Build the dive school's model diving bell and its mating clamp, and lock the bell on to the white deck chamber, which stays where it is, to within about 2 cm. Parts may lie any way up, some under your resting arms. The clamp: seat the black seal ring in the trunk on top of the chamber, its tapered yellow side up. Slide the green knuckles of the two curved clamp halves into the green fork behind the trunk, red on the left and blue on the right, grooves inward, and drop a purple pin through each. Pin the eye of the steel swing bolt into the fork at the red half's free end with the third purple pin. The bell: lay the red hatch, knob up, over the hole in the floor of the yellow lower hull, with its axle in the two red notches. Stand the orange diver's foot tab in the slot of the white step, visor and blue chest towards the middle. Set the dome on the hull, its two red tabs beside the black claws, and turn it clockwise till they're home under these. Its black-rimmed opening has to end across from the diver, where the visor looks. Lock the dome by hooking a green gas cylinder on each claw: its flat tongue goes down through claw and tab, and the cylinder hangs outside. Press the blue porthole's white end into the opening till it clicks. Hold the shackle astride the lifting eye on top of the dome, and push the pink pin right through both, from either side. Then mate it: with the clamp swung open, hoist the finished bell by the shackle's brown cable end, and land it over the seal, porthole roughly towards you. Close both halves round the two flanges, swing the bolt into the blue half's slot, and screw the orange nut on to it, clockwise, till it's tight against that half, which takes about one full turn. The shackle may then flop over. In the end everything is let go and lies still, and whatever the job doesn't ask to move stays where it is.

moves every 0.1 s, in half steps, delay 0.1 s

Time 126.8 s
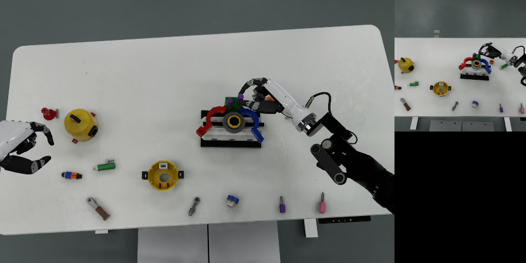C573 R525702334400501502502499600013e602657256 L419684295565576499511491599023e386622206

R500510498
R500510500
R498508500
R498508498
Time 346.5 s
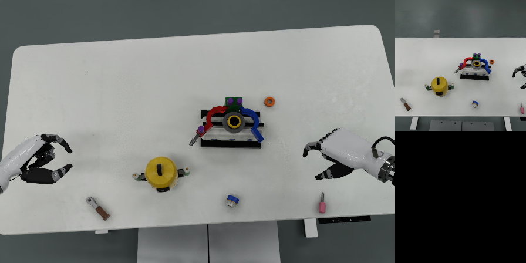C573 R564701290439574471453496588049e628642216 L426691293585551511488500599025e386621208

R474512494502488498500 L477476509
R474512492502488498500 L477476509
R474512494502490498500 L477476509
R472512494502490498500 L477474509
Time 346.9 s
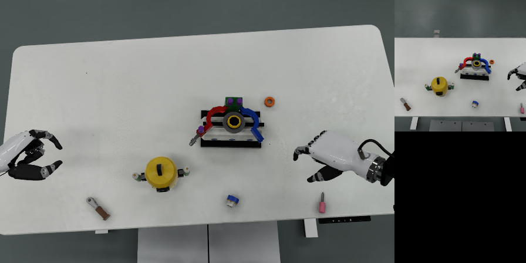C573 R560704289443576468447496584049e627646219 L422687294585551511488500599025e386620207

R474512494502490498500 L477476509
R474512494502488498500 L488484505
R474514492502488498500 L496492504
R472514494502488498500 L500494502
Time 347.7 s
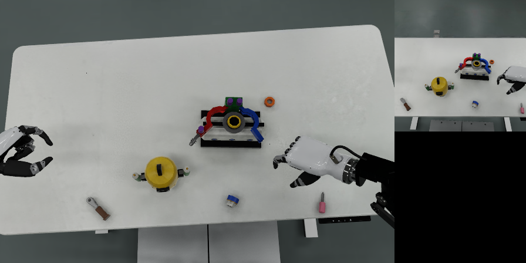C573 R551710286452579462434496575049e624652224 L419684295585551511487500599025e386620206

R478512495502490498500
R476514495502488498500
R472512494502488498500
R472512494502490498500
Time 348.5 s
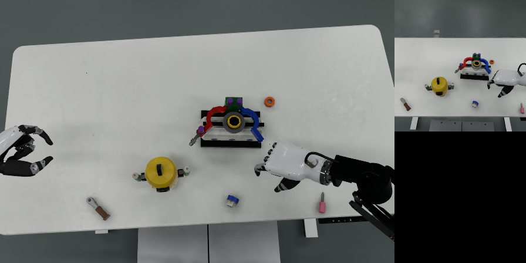C573 R542716284461582458424497565049e620657230 L419684295585551511487500599025e386620206

R476514495502490498500
R474514494502488498500
R472512494502488498500
R474512494502490498500
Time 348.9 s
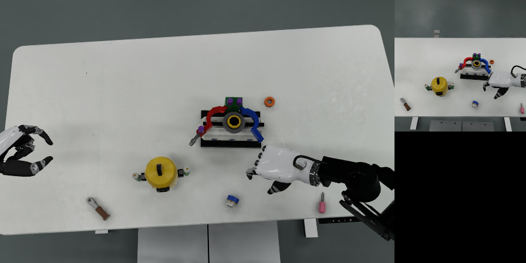C573 R537719282465583456419498559049e618659233 L419684295585551511487500599025e386620206

R476512495502490498500
R478510495502492498500e491496521
R484506497502494500500e495492518
R490502505504494498500
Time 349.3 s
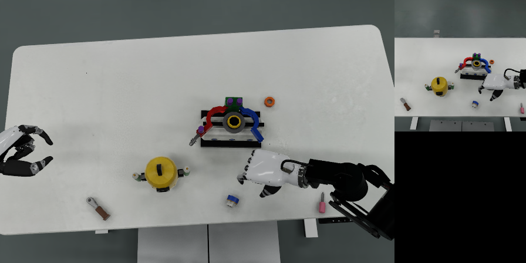C573 R533722281469584455416498554049e616661237 L419684295585551511487500599025e386620206

R490508499502494498500
R486508495
R486508497500496500500
R488506497500494498500e493494516
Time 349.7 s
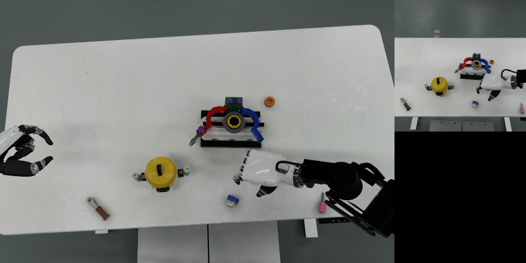C573 R531724280472585455414498551049e614661239 L419684295585551511487500599025e386620206

R488504497e495490518
R492500506504498500500
R492504502502496500500
R494506498
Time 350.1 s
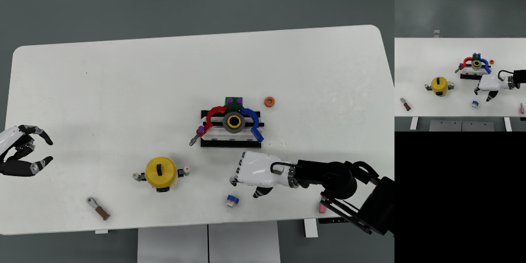C573 R529724280474585454413499548049e614660241 L419684295585551511487500599025e386620206

R492504498
R494504500502498498500
R494504500e497492512
R494504498500496500500e497490514
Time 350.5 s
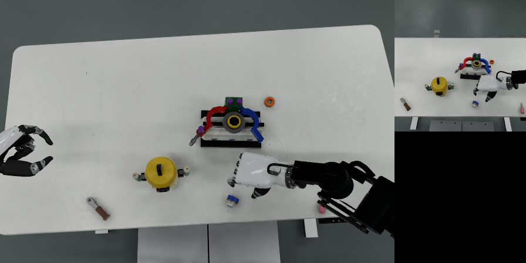C573 R528726279475585454412499547049e613660242 L419684295585551511487500599026e386620206

R494498504
R494502502
R494504498500498498500
R496506498
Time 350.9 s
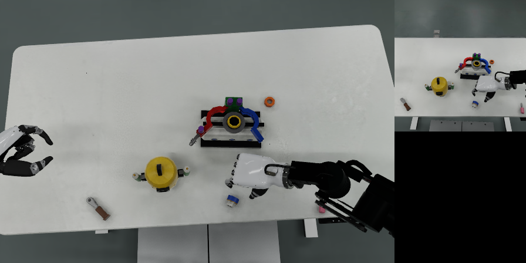C573 R527726279476585454411500545049e612660244 L419684295585551511487500599026e386620206

R494504500502496500500
R494504500
R496502500e497490510
Re499490510
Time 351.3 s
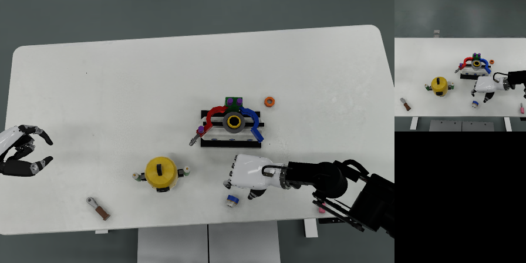C573 R526727278477586454410499544049e611660244 L419684295585551511487500599026e386620206

R502496508
R500498504
hold
hold
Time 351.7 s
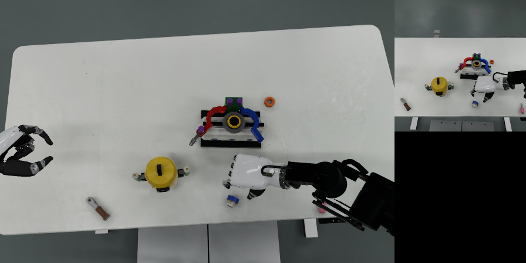C573 R525727279477586454410499544049e611659245 L419684295585551511487500599026e386620206

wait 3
R498506496
R494512494500498498500
R492514492
R492512494
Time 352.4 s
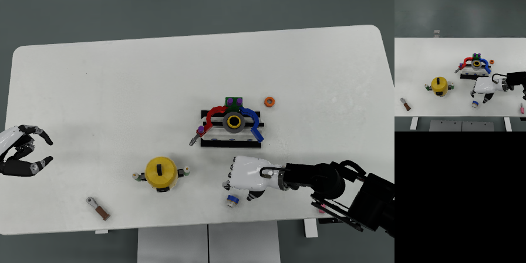C573 R525729278478586454410500543049e611660245 L419684295585551511487500599026e386620206

R494510494
R494510494
R494510494500498500500e495494510
R494508494e495492510
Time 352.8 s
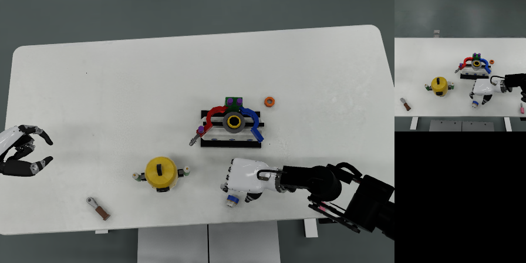C573 R524731277479586454410501543049e610660246 L419684295585551511487500599026e386620206

R494500504
R494504500
R496504498
R496504496
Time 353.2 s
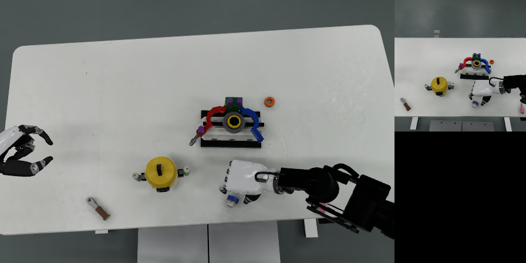C573 R523732276479586454409500542049e609660247 L419684295585551511487500599026e386620206

R496506496
R496508496500498500500
R496506496e498494508
R496506496e498492508
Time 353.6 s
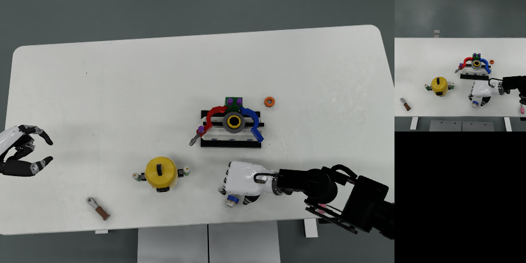C573 R523734275480586453409501542049e609660247 L419684295585551511487500599026e386620206

R496500502
R498502500
R496504496
R496506496
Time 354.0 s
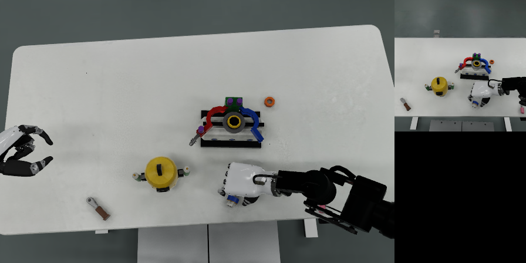C573 R523734275479586454409501542049e609660248 L419684295585551511487500599026e386620206

R496504496
hold
hold
hold
R498500500500498500460
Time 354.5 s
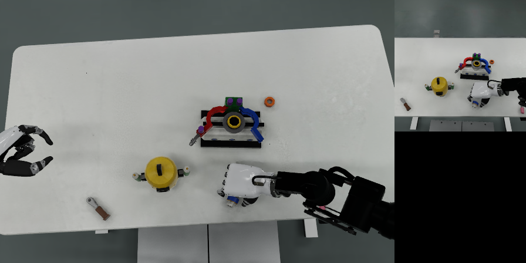C573 R522735275479586454409501542049e608660248 L419684295585551511487500599026e386620206

R500500500500498500460
R500500500500500500471
R500500500500500500476
R500500500500500500476
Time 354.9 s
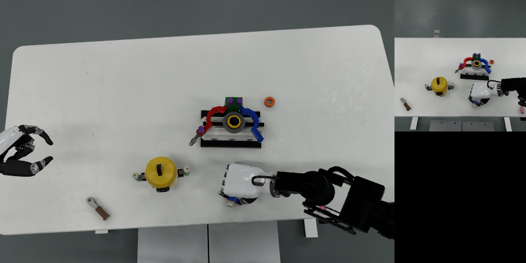C573 R522735275480586454409501541029e608660248 L419684295585551511487500599026e386620206

R500500500500500500476
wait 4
R500488500
R500476500
R500476502
R502476504
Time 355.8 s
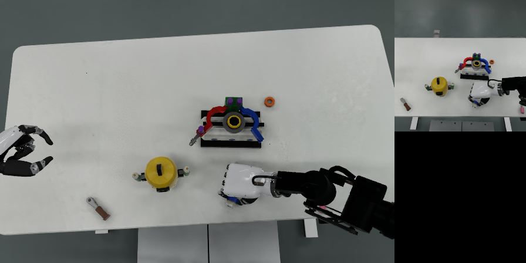C573 R522732274480586454409501541029e609659248 L419684295585551511487500599026e386620206

R502472502
R502470504
R502474504
R500486504
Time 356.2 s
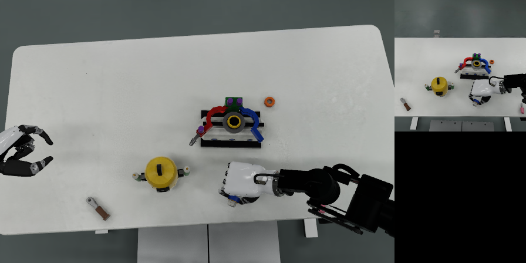C573 R522726275479586453409501541029e610656248 L419684295585551511487500599026e386620206

R500496502
hold
hold
R498498500498502500490 L508506502496502498535
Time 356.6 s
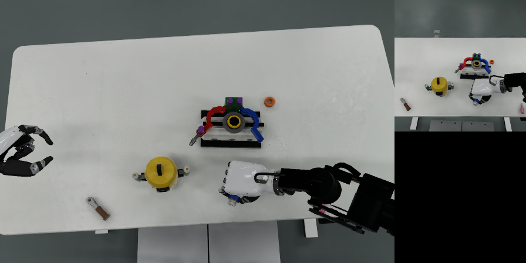C573 R522726275480586454409500541029e610656248 L419684295585551511487500599026e386620207

R496498500494506502490 L518514505494504496535
R494498500494508502490 L525516510494504496519
R494500498492508502490 L525516510492504496505
R492500496492506502490 L526516508492506496500
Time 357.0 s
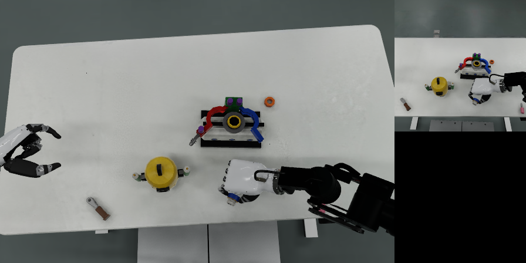C573 R521725275477584451411501545029e610656248 L423687296587549507490505599057e386622210

R494500498492506502490 L525516510494506496500
R494500498492508502490 L525516510494504496500
R494502500492508500490 L524516507494504496500
R494502498492506500490 L524516507494504496500
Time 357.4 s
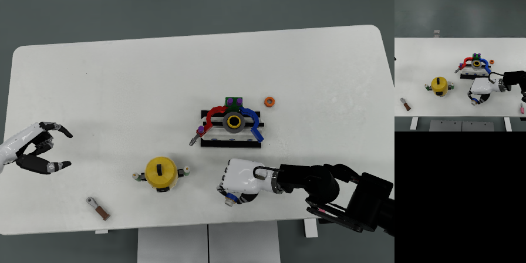C573 R520725274474581448413504550029e610657248 L428690298588547502493509599057e385625214

R494500498494506502490 L526516508494504496500
R494500498492508502490 L526518508492504496500
R494500496492508502490 L526518508492504496500
R494500498492506502490 L526518508494504496500
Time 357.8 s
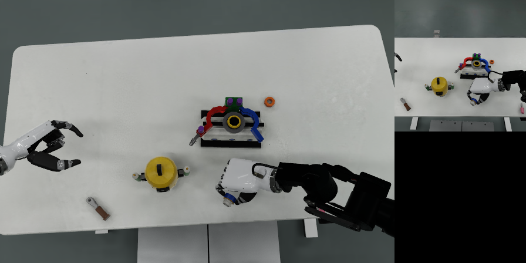C573 R519725274471579446415505553029e609658248 L432693300589545498495513599057e385628218

R494500498492506502490 L526518508494506496500
R494500498492508502490 L526518508492506496500
R494500498492508500490 L524518507492504496500
R494502496492506500490 L524518505492504496500
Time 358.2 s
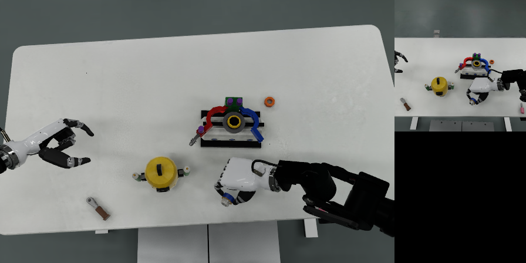C573 R518725274467575443418508557029e608659248 L437697301591541493499518598057e386632223

R492500498492506502490 L524518505492504496500
R494500498492508502490 L526518508494504496500
R494500498492508502490 L526518508494504496500
R494500496492506502490 L526518508492504496500
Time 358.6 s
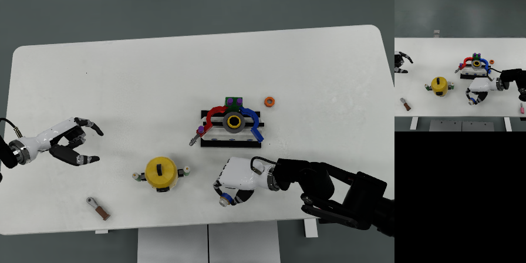C573 R517724274464572441421510561029e608660248 L442700303592538489502522597057e387635228

R494502498492506502490 L526518508492504496500
R494502498492508500490 L526518508494506496500
R494500498492508500490 L526518506494506496500
R492498496492506502490 L526518506492504496500
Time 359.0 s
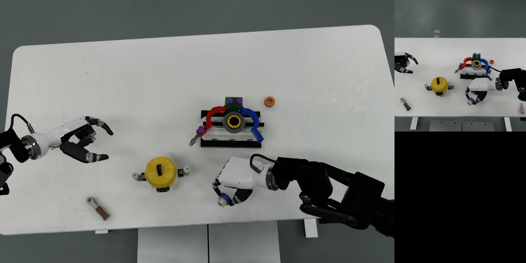C573 R516724274461570440424513564029e607661248 L446703304592535485506526596057e389638232

R492500496492506502490 L526518506492504496500
R494502498492508502490 L526518508494504498500
R494500498492508502490 L526518508494504496500
R494502498492506502490 L526518508492506496500
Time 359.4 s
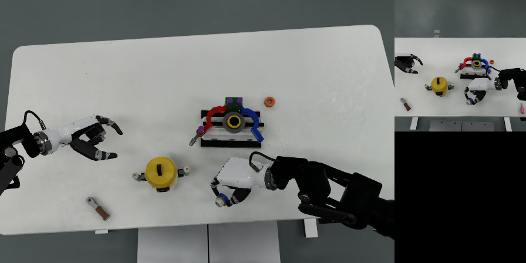C573 R515724274457566438427515567029e607663248 L450706306593532481509530595057e391641237

R494500498492506502490 L526518506492506496500
R494500498492508500490 L528518508492504496500
R494500496492508500490 L526518506494504496500
R492500494492506502490 L526518506494504496500
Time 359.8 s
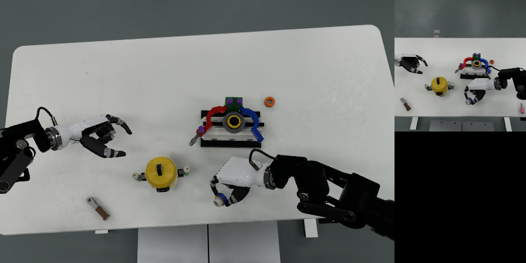C573 R514724274453562437431519570029e606664248 L456710308593528477513535593057e395645242

R492500496492506502490 L526518506492504496500
R494500498492508502490 L526518506492504496500
R494500498490508501490 L526518506494504498500
R494502496490508501490 L528518506494504496500
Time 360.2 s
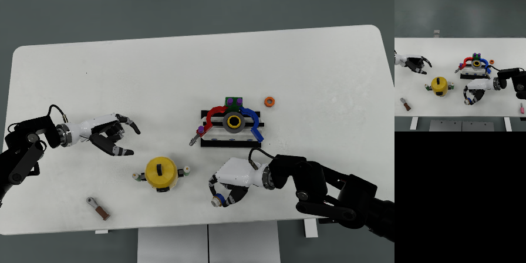C573 R512723273449558436434522572029e605665247 L460713309593525473516538591057e399649247

R492502498492508502490 L528518506492506496500
R492500496492508502490 L526518506492506496500
R490498495488510501490 L528516506494504496500
R490500495486512501490 L528518504
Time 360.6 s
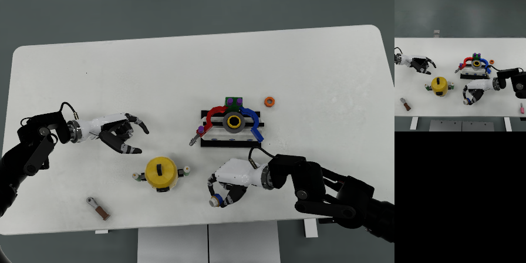C573 R511723273445554436439526575029e605666247 L465716310593521470520542589057e404652251

R490500495486512503490 L528518500496504498500
R488500495486512503490 L526520500494504498500
R492502496490508501490 L520516499
R490500495488510501490 L522514495
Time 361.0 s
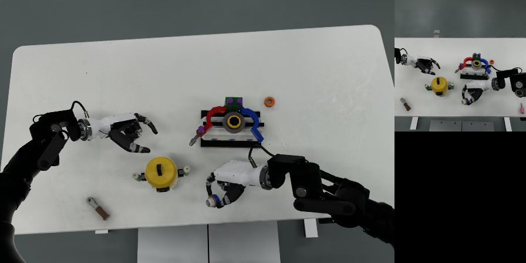C573 R509723273439547436444532577029e603668246 L470719311593519467522544587057e408655254

R486498497482516503490 L525514491
R484498495480518503490 L529516490
R480498495478522503490 L525514487
R478498493474526504490 L521512483
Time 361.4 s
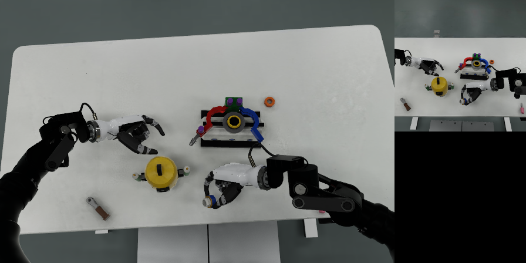C573 R506722273430538440455542579029e602671245 L475721310593519467522544587057e409656254

R477496491472526504490 L511508487
R477498491472526504490 L500504494
R474496492472526504490 L498504498
R474496492472526504490e495494510 L498504498
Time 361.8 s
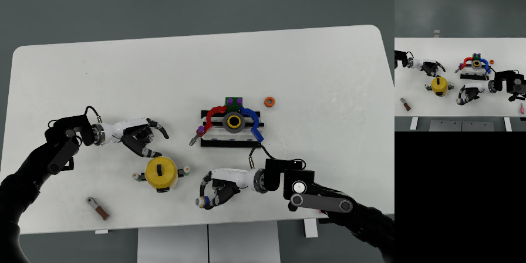C573 R502721272419526447467555577029e600674244 L476721309593519467522544587057e409657254

R474496492472526504490e499488516 L500504498
R482492503476526503490 L500504498
R480494499474526504490
R476496493472526506490
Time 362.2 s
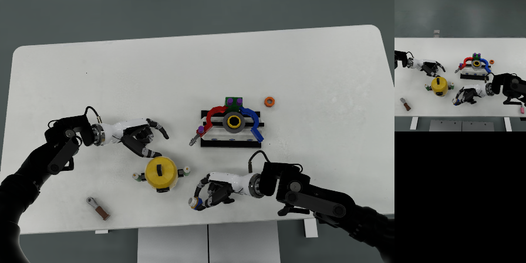C573 R497720271408513462481570569029e599673246 L476722309593518467522544587057e409657254

R477498491472526504490e495494512
R475496490472526504490e497486518
R480490505476526503490
R478492499474526504490
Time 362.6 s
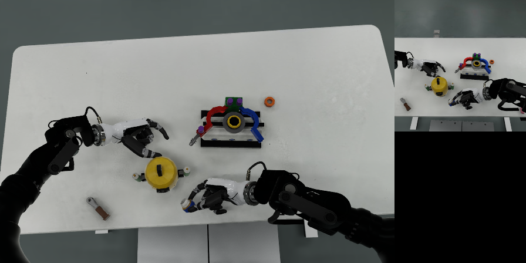C573 R493720270403505477490582557029e598674246 L476722308593518467522544587057e409657254

R474494492472526504490 Le502492506
R477496491472526504490e492502506 Le502490506
R476494495474526504490 L500496502
R476492499474526504490 L500496502
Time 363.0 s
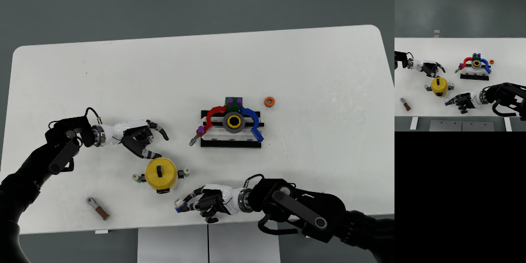C573 R489719269400499496498591541029e596675246 L476722308593518467522544587058e409656254

R475494490472526506490
R475496488474524504490e488502507
R483498489482514503490e495488518
R488492505488514503490
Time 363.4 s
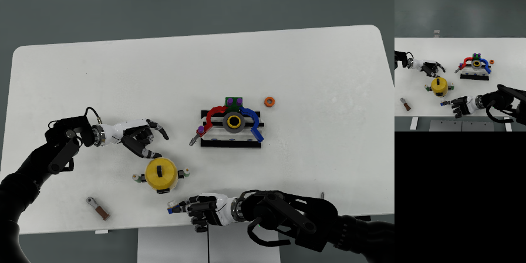C573 R484718268401497515501598522029e593678246 L476722308593519467522544587058e409656254

R486494503484518503490
R482496493482516503490e490502505
R482498493484514503490e489496511
R488496505488514501490
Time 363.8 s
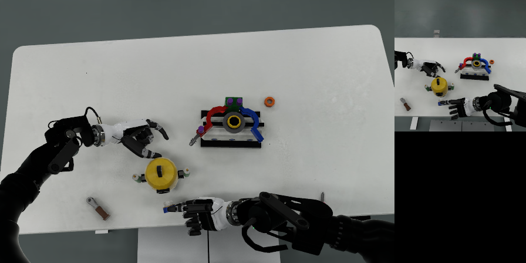C573 R482718268403498526501599511029e591678246 L476722308593518467522544587058e409656254

R488498503488514503490
R488498499488512503490
R490502497490508501490e495490514
R494502502494504502490e499480524
